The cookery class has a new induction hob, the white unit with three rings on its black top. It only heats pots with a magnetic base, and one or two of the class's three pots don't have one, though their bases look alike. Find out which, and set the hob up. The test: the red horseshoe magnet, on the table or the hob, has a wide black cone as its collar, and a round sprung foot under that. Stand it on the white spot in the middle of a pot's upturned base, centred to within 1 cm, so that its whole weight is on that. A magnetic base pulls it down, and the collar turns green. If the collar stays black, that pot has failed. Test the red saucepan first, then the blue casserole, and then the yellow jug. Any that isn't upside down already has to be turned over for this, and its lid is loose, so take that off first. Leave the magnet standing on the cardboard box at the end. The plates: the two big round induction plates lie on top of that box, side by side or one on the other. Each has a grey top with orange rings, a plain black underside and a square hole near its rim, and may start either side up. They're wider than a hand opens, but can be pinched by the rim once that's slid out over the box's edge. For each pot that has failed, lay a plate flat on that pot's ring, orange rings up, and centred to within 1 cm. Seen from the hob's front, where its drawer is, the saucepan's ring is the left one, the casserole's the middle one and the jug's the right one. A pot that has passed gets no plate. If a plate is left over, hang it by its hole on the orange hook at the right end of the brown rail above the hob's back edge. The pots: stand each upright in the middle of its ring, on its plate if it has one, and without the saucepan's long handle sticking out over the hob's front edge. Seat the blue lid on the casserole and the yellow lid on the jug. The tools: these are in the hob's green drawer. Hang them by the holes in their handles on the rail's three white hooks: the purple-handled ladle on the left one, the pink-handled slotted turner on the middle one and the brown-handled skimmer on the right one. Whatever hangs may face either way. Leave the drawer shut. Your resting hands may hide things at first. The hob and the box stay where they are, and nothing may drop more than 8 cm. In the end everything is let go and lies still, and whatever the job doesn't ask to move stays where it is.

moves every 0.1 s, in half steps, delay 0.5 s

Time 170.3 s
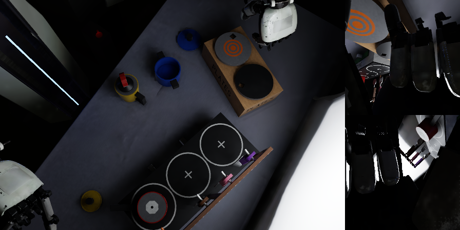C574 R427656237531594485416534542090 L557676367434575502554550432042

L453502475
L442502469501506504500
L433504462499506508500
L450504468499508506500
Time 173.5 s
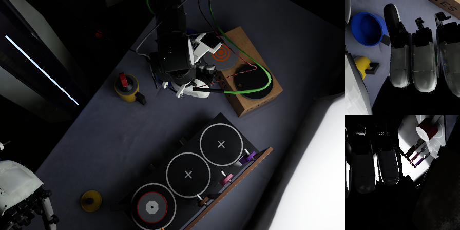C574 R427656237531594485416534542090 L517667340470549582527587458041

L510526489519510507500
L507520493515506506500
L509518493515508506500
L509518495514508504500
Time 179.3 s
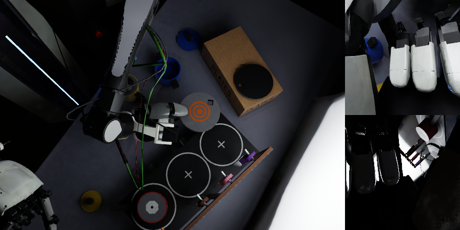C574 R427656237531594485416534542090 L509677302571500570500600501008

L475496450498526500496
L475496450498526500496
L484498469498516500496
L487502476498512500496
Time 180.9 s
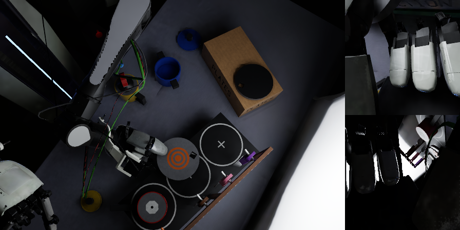C574 R427656237531594485416534542090 L496679277595500531500600500008

hold
hold
hold
hold
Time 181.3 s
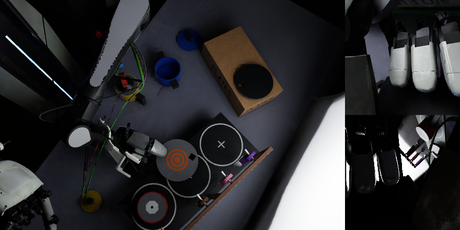C574 R427656237531594485416534542090 L496681277595500530500600500008

hold
L498508500
L496514501
L496518501
L498520502
L500512500500500500533
L500504500500500500533
L500500500500500500523
L500500500500500500515
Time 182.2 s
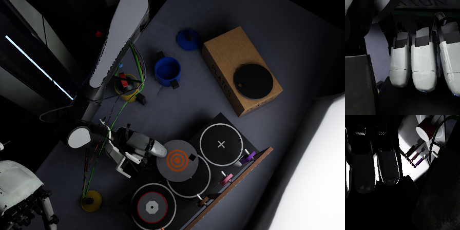C574 R427656237531594485416534542090 L496682276595500530501600499008

L500500500500500500510
L500500502500500500507
L500502502500500502505
L500502500502500502505
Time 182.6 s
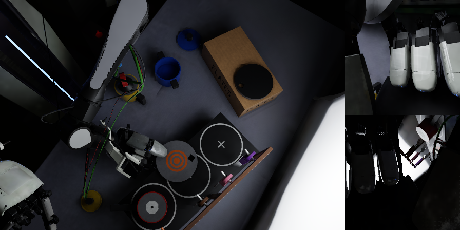C574 R427656237531594485416534542090 L496684276595500530501600499023

hold
L491502507500500500515
L486500514500500500515
L476496523500502502522
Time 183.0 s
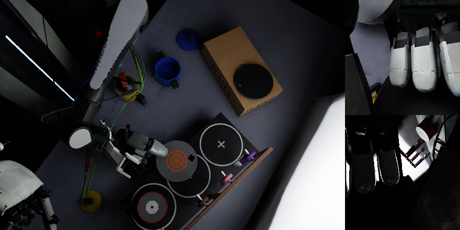C574 R427656237531594485416534542090 L496684276595499530501600499031

L471496530499504506519
L481482532494510511525
L492470529489514517520
L506458525485516520516
L517450521482518524511
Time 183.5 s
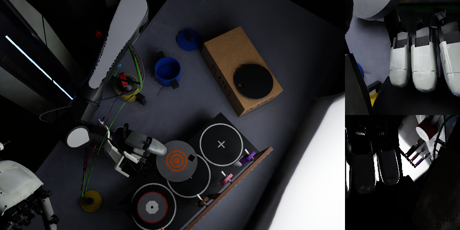C574 R427656237531594485416534542090 L494683277595500530501600498040

L517456521485516520508
L515466520487510516506
L516484504495504509505
L516496488
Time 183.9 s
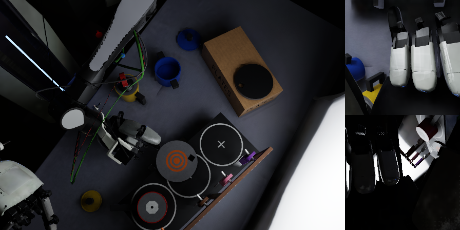C574 R427656237531594485416534542090 L491680283597509523492599494060

L522500471
L529500466
L522498477
L519500481
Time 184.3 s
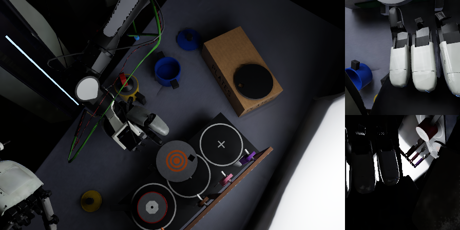C574 R427656237531594485416534542090 L494673285597521512481597486065

L515502480
L515500480
L513500484
L510500489
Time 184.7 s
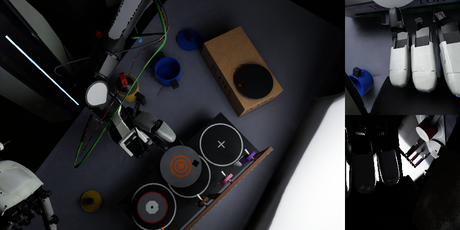C574 R427656237531594485416534542090 L498672280597522511480597486065

L507500491
L503500494
hold
L493500503
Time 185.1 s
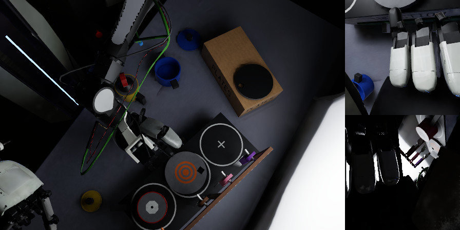C574 R427656237531594485416534542090 L502672277597522512480597486065

L491498507
L491496509
L491496509
L495496507
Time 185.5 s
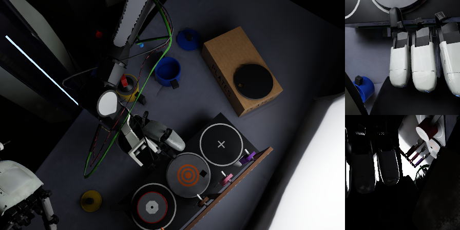C574 R427656237531594485416534542090 L503672276597522512480597486065

L499498506
hold
hold
hold
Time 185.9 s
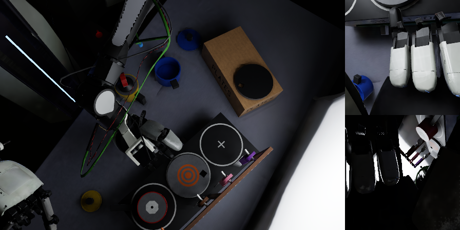C574 R427656237531594485416534542090 L501672276597523511479597486065

hold
R512498502500494502500 L500496502
R526496502497490504500 L497494504
R550492505495482507500 L493486507
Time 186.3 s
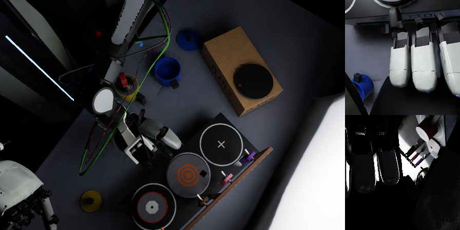C574 R427656237531594485416534542090 L501671277597523511479597486065

R570490508495478509500 L492480513500502498500
R557496512499482504500 L495484509
R560496515500480502500 L496482516499506494500
R565494510495476509500 L495478521498512490500
R567492512497478506500 L497480522498510490500
R573496515499478506500 L500482524496514485500
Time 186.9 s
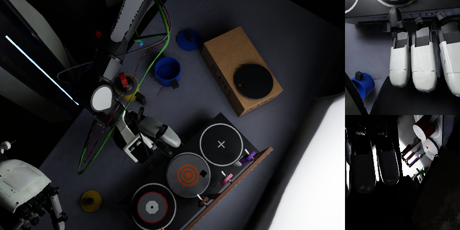C574 R432655237526595483411530533090 L500669278597523511479597486065

R577500513497474510500 L500484528497518479500
R571500515497476506500 L500490528499516482500
R569510514497476508500 L500488528498516484510
R571522513495476509500 L500486528497518481510
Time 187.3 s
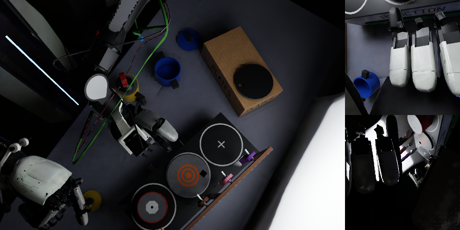C574 R442654238523596483406526521090 L499666280598519507482597485065

R569524514497478508500 L502488527497518481509
R567532514495478509500 L502488527496518483514
R569538512494476511500 L502486527497518481513
R569540512494476511500 L502486529497516481510
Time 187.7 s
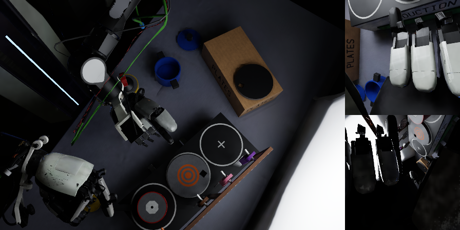C574 R456653240519596482402520503090 L499662285600506496493599484066

R569542514496476512500 L502488531497516481514
R571542515494476511500 L500488528497518479512
R565540514495478509500 L500488526499518482510
R559538513497480510500 L502490531497520479509
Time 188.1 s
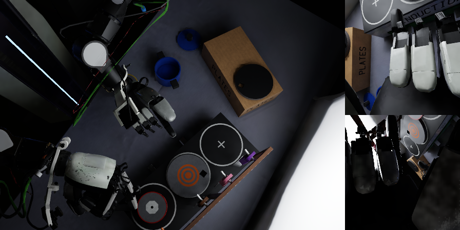C574 R468658242516597480402514488090 L500659290598493483504598482075

R553536512497482510500 L503490537496524475507
R535522509499490506500 L504494541496526471506
R515510506 L504496541496526471500
R505502505 L502500539496528469500
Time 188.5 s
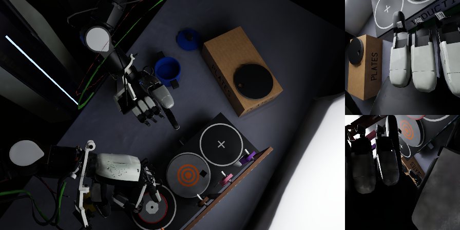C574 R480665243512597478404506473090 L500656295594480473515596478085

L500502538498528469500
L504502539501528468500
L505500535498526469500
L505502523501516478500
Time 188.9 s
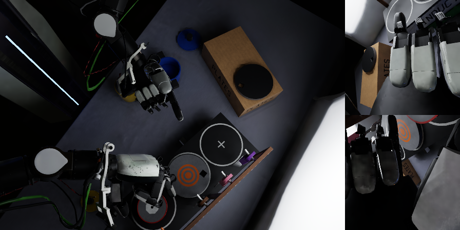C574 R488670244509597476407500464090 L501654301584463460527592470090

L503504519501514482500
L501502518498514486500
L501504518500512484500
L506502517500510486500
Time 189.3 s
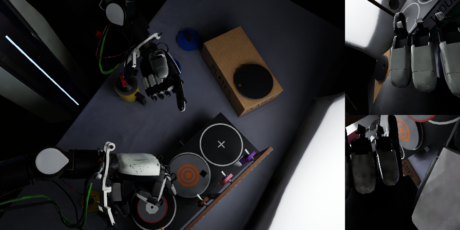C574 R488670245509597477407500463090 L500653308567447448537584461091

L502500510499506490500
L502502510501506490500
L502500512499508492500
L504502515499510490500
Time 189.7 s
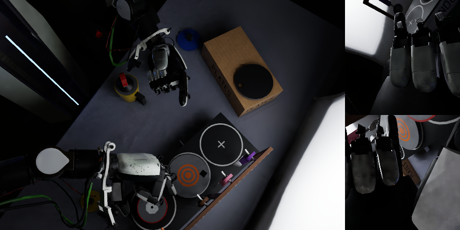C574 R488670245509597477407500463090 L500653312555439443542579456091

L504502511501506490500
L503502507
hold
hold
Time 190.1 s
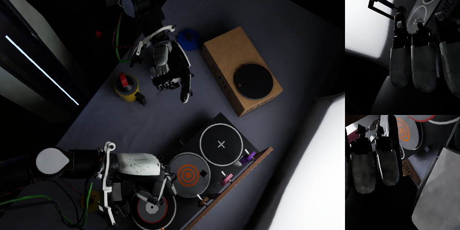C574 R488670245509597477407500463090 L501653314549435441544576453091

hold
R501512494
R504522488
R505536481
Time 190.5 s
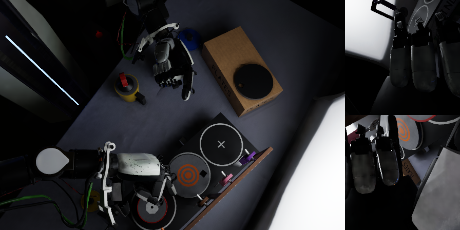C574 R488670245509597477407500463090 L501653316544433440546574451091

R507544477
R507536481
R504528484
R501514492498500500460
R500506498498498500460
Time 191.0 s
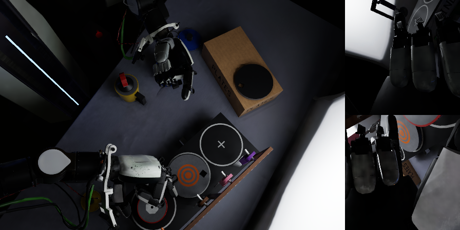C574 R489672244510597477407501464090 L501653316544433440546574451091

R500502500500500500460
R500502500500500500460
R500500500500500500460
R500502500500500500460
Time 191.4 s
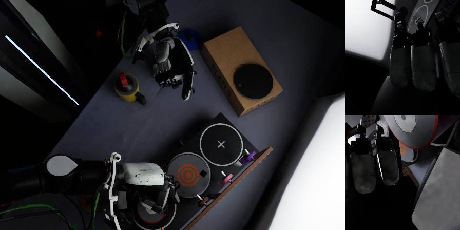C574 R490678240510597477407501464086 L501653316544433440546574451091

R500490500
R500476500
R498464500
R500452500
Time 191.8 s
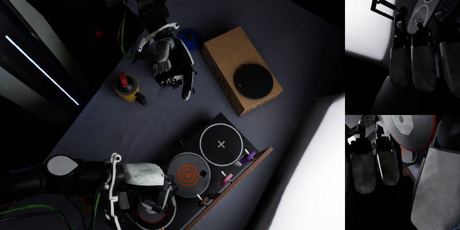C574 R490679240510597477407501463070 L501653316544433440546574451091

R499466496
R498484498
R498496500
hold
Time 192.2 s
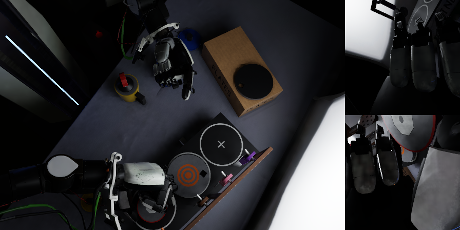C574 R490677241509597477407499463070 L501653316544433440546574451091

hold
hold
hold
hold
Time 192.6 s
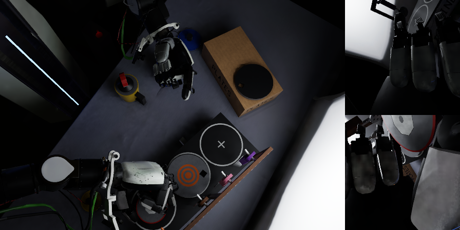C574 R491672240509597477407500463070 L501653316544433440546574451091

R500496498
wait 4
R501498504
R503498508502500502490
R507494523505500507490
R511490536509500509490
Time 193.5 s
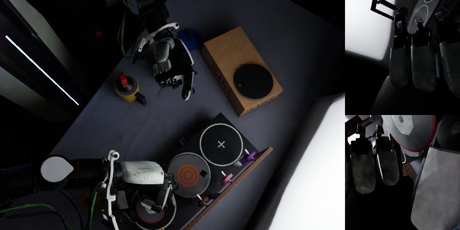C574 R490672241509597477407500463070 L501653316544433440546574451091

R518484559514498514490 L499488494496500499500
R523480576516496516490 L498478486494502497500
R526476585518498517490 L498476473491502495500
R528474583515498518490 L499480464487504494500
R525476575513498518490 L497488463486504496500
